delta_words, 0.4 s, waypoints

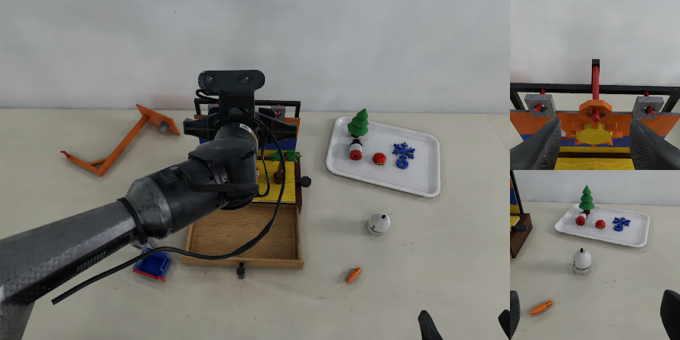R 277 450 77, 1 35 94, 100 -2 0, 100. L -19 380 384, 4 49 87, 100 1 -5, 50. Camera 628, 0 81 58, 100 0 0

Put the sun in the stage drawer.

L right 1 down 12 away 21 open 1
